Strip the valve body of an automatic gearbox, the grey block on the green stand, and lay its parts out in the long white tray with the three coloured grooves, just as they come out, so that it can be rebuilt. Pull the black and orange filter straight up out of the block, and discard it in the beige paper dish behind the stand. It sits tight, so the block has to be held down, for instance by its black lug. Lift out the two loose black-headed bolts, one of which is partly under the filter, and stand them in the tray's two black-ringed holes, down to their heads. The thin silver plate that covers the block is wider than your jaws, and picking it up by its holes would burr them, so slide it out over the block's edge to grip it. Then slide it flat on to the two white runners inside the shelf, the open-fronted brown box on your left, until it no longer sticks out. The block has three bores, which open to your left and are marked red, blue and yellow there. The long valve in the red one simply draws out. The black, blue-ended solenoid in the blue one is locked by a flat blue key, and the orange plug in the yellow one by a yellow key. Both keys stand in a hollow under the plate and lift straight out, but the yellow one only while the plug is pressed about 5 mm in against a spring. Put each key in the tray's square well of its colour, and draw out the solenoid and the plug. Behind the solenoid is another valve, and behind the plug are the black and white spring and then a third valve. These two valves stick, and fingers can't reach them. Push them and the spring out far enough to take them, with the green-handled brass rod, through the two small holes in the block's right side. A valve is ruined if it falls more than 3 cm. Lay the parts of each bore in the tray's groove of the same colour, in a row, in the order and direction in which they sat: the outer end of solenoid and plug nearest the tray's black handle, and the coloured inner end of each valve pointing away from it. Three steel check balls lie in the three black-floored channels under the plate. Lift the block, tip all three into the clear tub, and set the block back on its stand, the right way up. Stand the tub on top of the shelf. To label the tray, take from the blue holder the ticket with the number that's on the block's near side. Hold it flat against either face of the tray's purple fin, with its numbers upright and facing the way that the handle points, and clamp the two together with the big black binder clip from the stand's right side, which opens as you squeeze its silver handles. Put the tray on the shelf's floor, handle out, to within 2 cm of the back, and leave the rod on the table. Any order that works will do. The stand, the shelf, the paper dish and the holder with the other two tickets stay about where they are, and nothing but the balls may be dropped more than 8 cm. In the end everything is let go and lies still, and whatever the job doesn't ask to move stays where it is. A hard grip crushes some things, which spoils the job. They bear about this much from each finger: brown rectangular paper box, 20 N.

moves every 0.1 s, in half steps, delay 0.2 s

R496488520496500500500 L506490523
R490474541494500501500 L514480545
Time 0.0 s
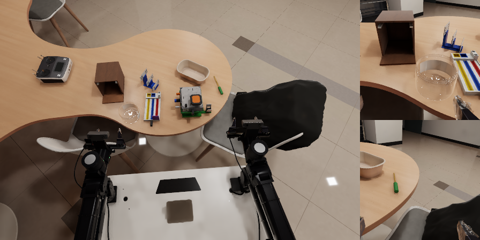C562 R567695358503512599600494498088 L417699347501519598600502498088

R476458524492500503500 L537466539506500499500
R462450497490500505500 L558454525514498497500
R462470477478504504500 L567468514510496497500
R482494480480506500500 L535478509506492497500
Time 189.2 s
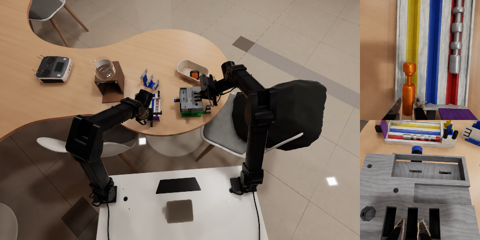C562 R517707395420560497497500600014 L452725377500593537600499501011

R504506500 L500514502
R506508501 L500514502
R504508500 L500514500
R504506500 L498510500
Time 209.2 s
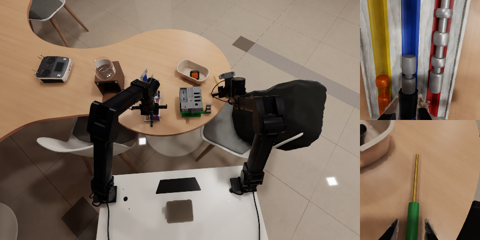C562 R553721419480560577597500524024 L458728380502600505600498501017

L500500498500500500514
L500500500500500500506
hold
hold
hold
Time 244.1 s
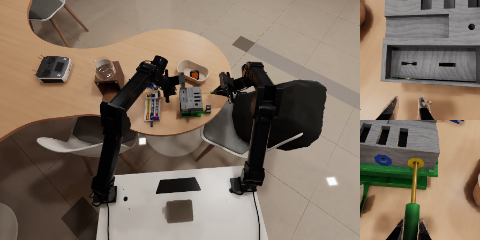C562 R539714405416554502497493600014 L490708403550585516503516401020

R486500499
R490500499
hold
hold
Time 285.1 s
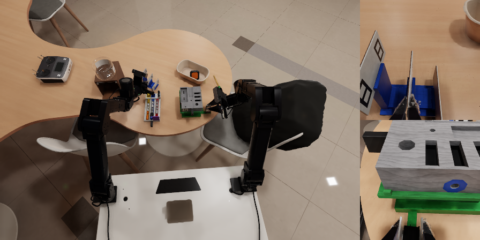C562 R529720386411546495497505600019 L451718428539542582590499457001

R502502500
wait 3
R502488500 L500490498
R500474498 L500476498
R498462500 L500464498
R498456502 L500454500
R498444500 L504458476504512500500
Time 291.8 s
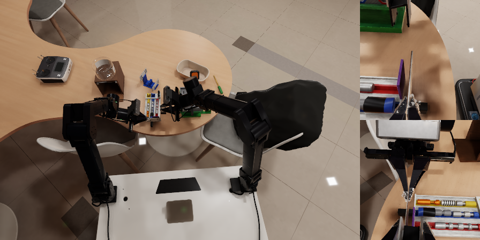C562 R472700374411546499499502600020 L456721371591542500501498400001

R460504499 L501502506
R448510498
R450516500
R465522505
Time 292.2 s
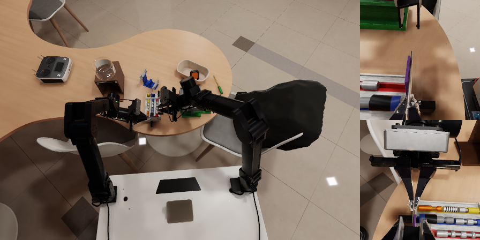C562 R466701373411545497498502600020 L456721372591542501501499400001

R475526506
R485526507
R490524505
R494524503
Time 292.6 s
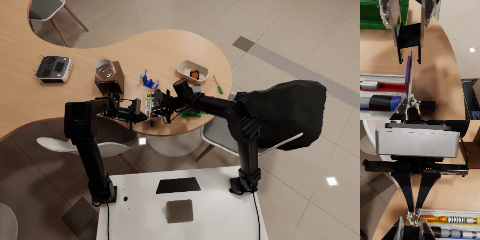C562 R461705373411546497498503600020 L456721372591542501501499400001

R498526504
R500524502
R500522502
R498518504
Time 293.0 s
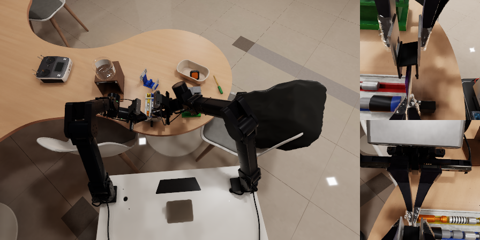C562 R461709373411545497498502600020 L456721372591542501501499400001

R498518504
R500520502
R500520502
R500514502
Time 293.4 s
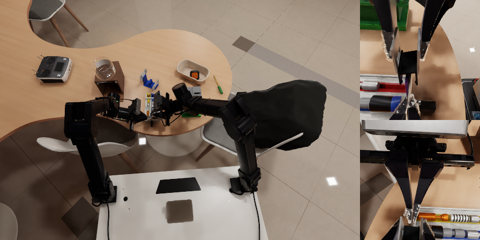C562 R460712373411545497498502600020 L456721372591542501501499400001

R500508504
R500506504
R500506502
R500506502502502498525
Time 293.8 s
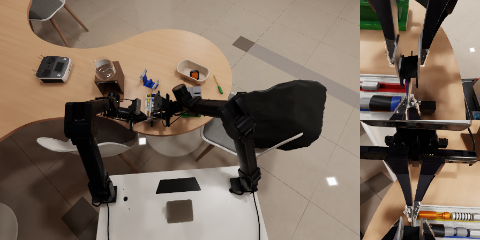C562 R460713373411545497498502600020 L456721372591542501501499400001

R500504502502502498525
R500504502502502500520
hold
hold
hold
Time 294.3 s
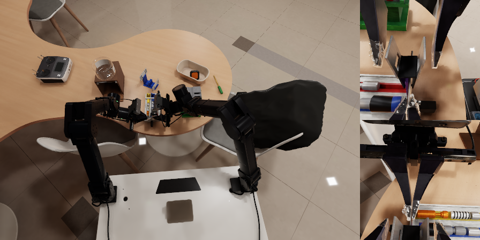C562 R461713374411545499499501600043 L456721372591542501501499400001

hold
hold
hold
hold
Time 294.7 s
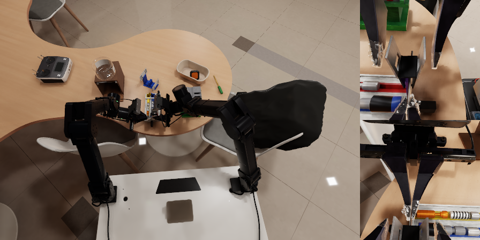C562 R461713374411545499499501600043 L456721372591542501501499400001

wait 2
R506484499 L500500500500500500514
R514468499 L500500500500500500513
R533452493 L488494499500500500509
R549442488 L474490498
R537460487 L478492496
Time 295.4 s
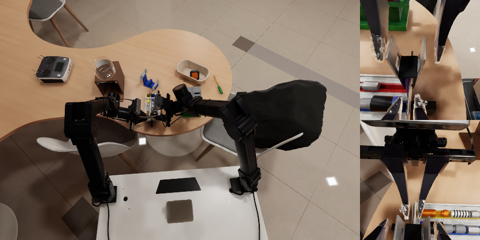C562 R463710373411546499500501600043 L456721373591542501501499400013

R542464483 L478492496
R552464476 L478490496
R552458476 L476488494
R552458478 L485472491498490500500
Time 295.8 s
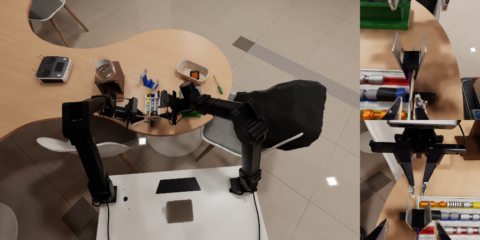C562 R471703370411546500500501600043 L452719373591542501501500400013

R556462477 L493454487498478502500
R546466478 L501432492500466502500
R534474481498494500500 L504424496500460500500
R517488487 L504452500498472500500
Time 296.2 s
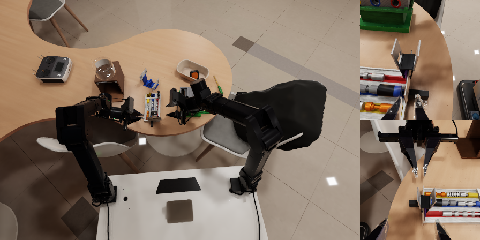C562 R481695368411545501501501600043 L450711370590542511512500401013

R507492491 L506452501496472500500
R501490494 L507444493494464499500
R500490496 L504452498500472500500
R500490496 L504454502500470498500
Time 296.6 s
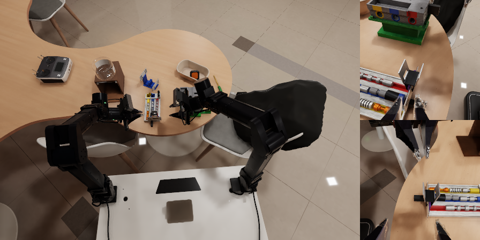C562 R483695367412547499500502600043 L451699368585543530533500406013

R500490496 L504458494496464500500
R500492498 L506450495498456500500
R500494500 L504458498498454500500
L502482498498454498500
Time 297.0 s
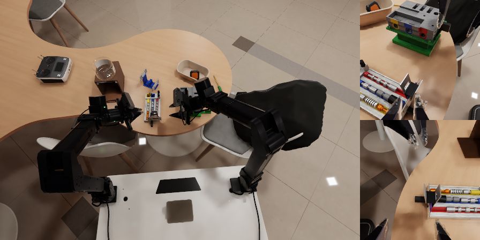C562 R483694366411546498499502600043 L452692366578543545550500413013

L502492498500452498500
L502508498500452498505
L502518498500452498505
L500536498500452498500
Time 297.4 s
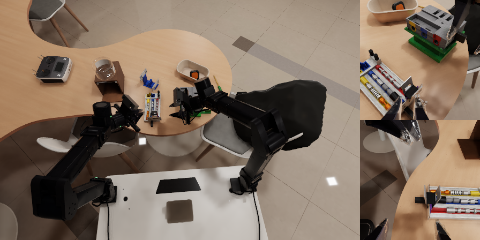C562 R483694366411546498499502600043 L454691364564545563571498429014

L498546500502450498500
L496554502504452498500
L496558502506454499500
L496538504506466497500
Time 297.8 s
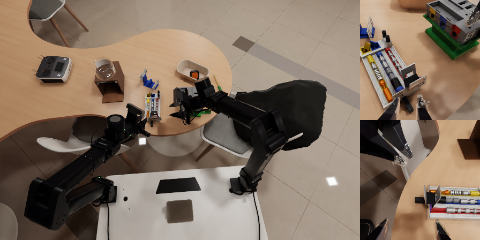C562 R483694366411546498499502600043 L456703361544548576587499450017

L496534506508466495505
L500536504508466495505
L498540500506468497500
L494512505506478497500
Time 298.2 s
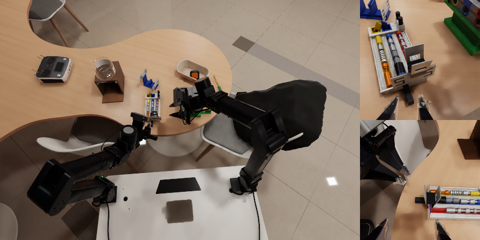C562 R483694366411546498499502600043 L457714360529548583594500467021

L494508505506480497500
L498514502506482497500
L496518502504482496500
L496510504506484497500
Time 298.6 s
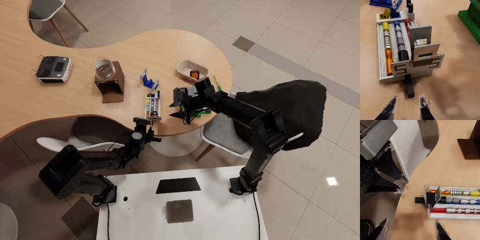C562 R483694366411546498499502600043 L457719359520548586597500477021

L496506504506484497500
L496500504504488496500
L494500503504490498500
L496504502504490498500
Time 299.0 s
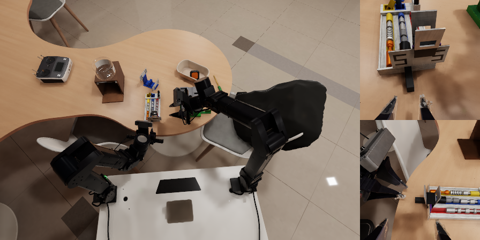C562 R483694366411546498499502600043 L457723359514547587599500484021

L496508502504488498500
L496504504504488498500
L496498504506490497500
L496494504506494497500
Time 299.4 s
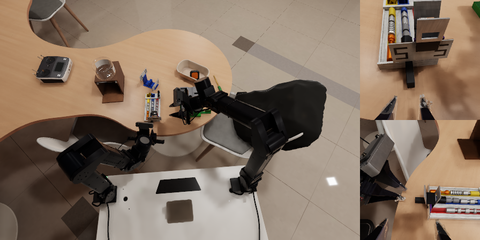C562 R483694366411546498499502600043 L457725359511548587599500487021

L494492503504494498500
L494492503504494498500
L494494503
L494492503
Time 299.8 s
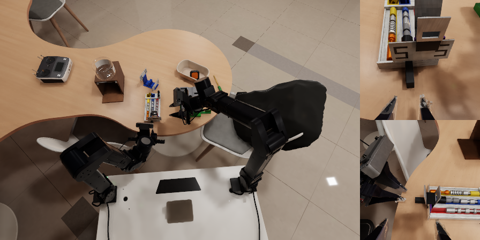C562 R483694366411546498499502600043 L457725359510547588599500488021

L496496502
hold
hold
hold
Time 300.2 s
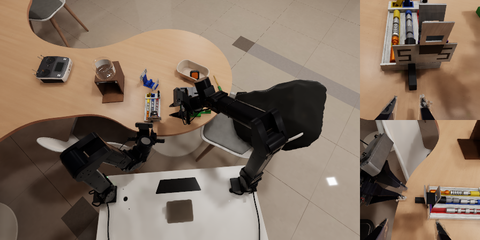C562 R483694366411546498499502600043 L457724359509545589600499490021

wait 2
L501508514500494500500
L504518526502488500500
L505520535502486500500
L503514532504486498500
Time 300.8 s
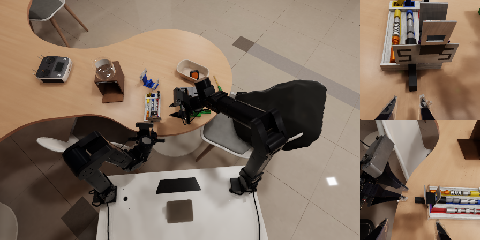C562 R483694366411546498499502600043 L458726361506546589600500493021

L502510528502488498500
L500508524502492498500
L498506520
L496504518
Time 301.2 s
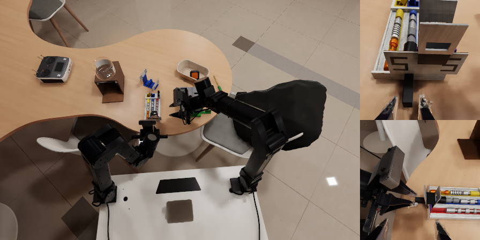C562 R483694366411546498499502600043 L459729366500544590600499500021

L499502514
L501502512
L503504514
L503504516
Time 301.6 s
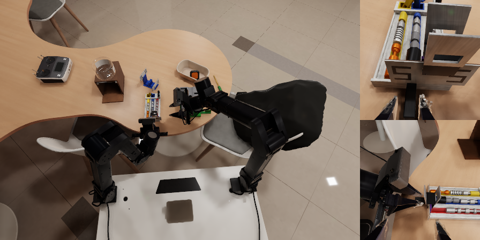C562 R483694366411546498499502600043 L458730369498544590600499502021

L503502510
L504502504
L504500500
hold
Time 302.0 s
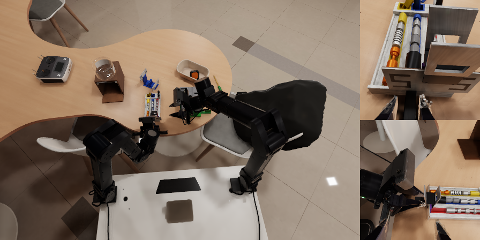C562 R483694366411546498499502600043 L458730371499544590600498502021

L504500500500502502479
L502500502500502502479
L502500502500502500491
L500500500500500500492
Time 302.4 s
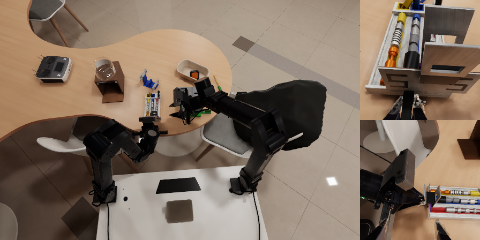C562 R483694366411546498499502600043 L458730371499544590600499502010

L502500500500500500492
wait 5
L496488498
L497476494
L475468492
L454464494
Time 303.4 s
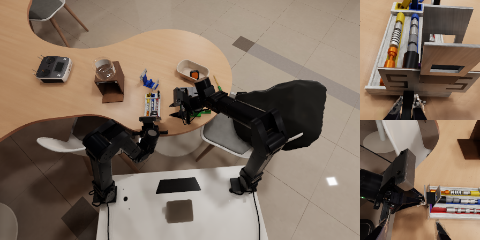C562 R483694366411546498499502600043 L458729370499545589600500501010

L438462497
L436462497
L434468498504500498492
L432474500504500498492
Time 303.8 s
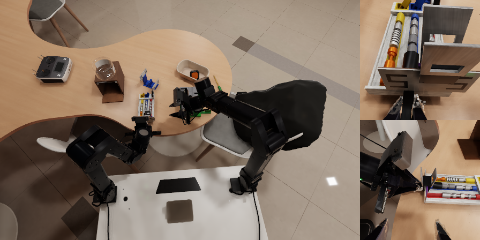C562 R483694366411546498499502600043 L445725367498546589600500502010

L430478502502498498492
L429480504
L457482506
L459482505504502500492
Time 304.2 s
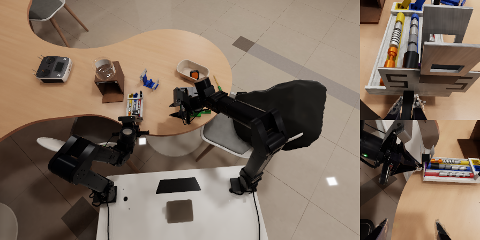C562 R483694366411546498499502600043 L432723367496548588600499505010

L447478506506500499492
L455480506506498501492
L455482504
L453480506506502499492
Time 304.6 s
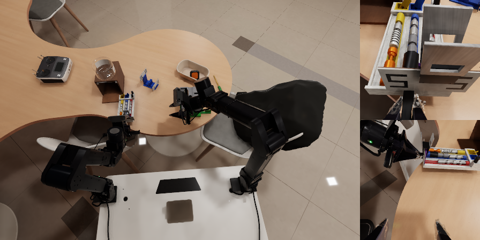C562 R483694366411546498499502600043 L422723366494549587600500507010

L457478506506500499492
L465480507
L471480508506504501492
L471478508506504501492
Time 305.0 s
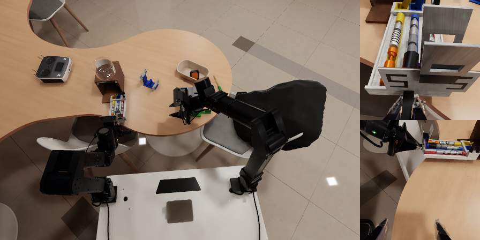C562 R483694366411546498499502600043 L414723365494551586600499508010

L477478510508502501492
L483478513508504501492
L487478513508504501492
L487478513508502501492
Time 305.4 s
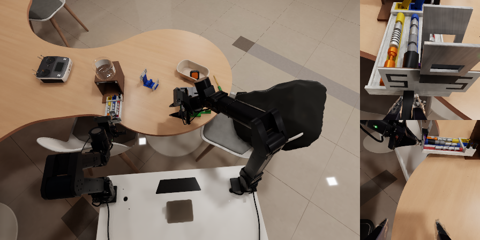C562 R483694366411546498499502600043 L408723365493552585600499509010

L489478511510502501492
L487476511510502501492
L489476513510504501492
L495476514510504501492
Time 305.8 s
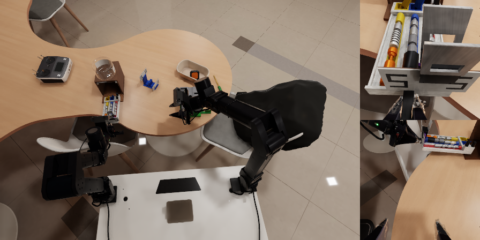C562 R483694366411546498499502600043 L405723365493553585600499509010

L501476514510504501492
L503478512510504501492
L503478512510504501492
L503478512510504501492
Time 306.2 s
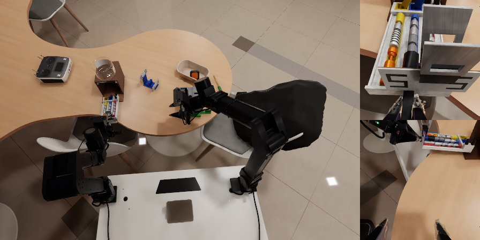C562 R483694366411546498499502600043 L405722365493552585600499509010

L501478512510502501492
L501480512508502501492
L499486508506502501492
L500494504
L500498500
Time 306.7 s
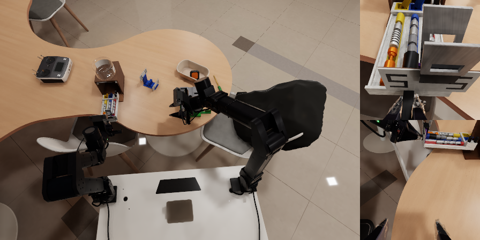C562 R483694366411546498499502600043 L405720366494549587600498508010

hold
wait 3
L501502516
L497502534
L496500546
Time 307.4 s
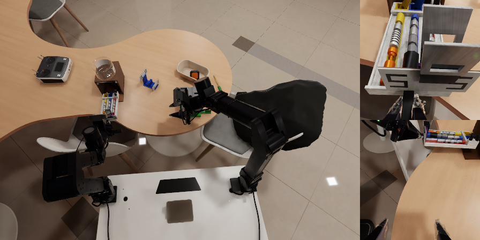C562 R483694366411546498499502600043 L405720367495549587600498507010

L494498548
L494500546502496502492
L494504546
L494508546504496500492
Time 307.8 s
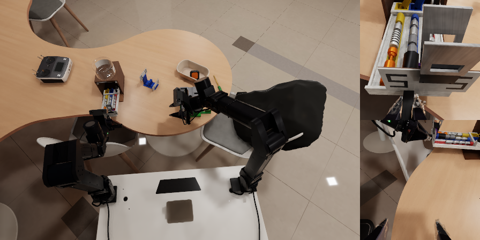C562 R483694366411546498499502600043 L404720375495549587600499506010

L494510546
L494508544506498499492
L494508546506498501492
L494510546506498501492
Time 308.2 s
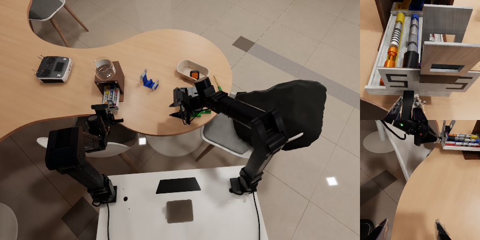C562 R483694366411546498499502600043 L403723385494548588600499507010

L494510544
L494510544506496501492
L495510540506496499492
L496506528
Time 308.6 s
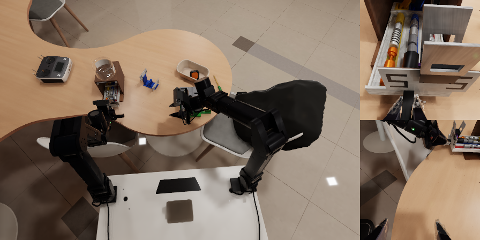C562 R483694366411546498499502600043 L403726392494546589600500507010

L496502522
L496502522
L496504522
L496506518
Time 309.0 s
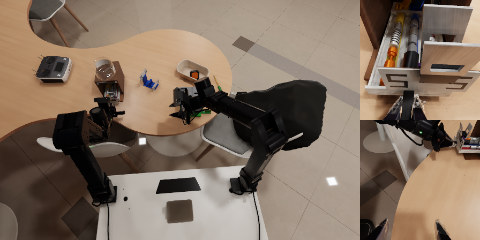C562 R483694366411546498499502600043 L402727397494544589600499507010

L497506516
L497506512
L498510506
L498514502
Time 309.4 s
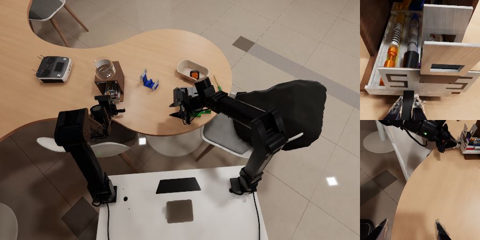C562 R483694366411546498499502600043 L402727400494544590600499507010

L498510500
L498504500
hold
hold
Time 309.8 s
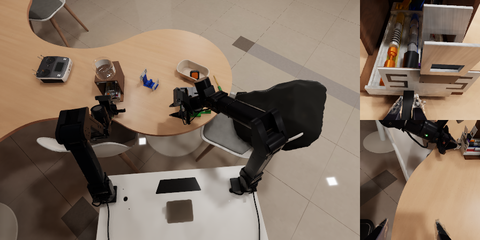C562 R483694366411546498499502600043 L402729400494544590600499507010

L498502500500498500516
L498502500500498500516
L498504500498498500512
L501514494
L501514494
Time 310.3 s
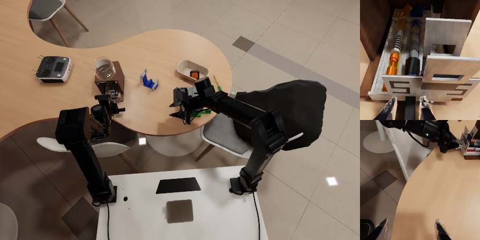C562 R483694366411546498499502600043 L402727401493542591600499508024

L501510494
L500508496
L500506498
hold
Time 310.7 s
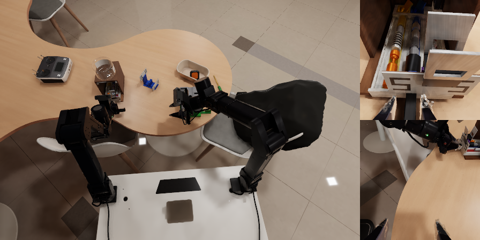C562 R483694366411546498499502600043 L402728401493543590600499508024

hold
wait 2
L502500482
L503500466
L504478454
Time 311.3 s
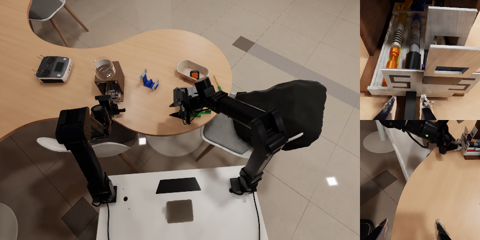C562 R483694366411546498499502600043 L402730399493545589600499508024

L504452454
L503436460
L501436466
L502450476
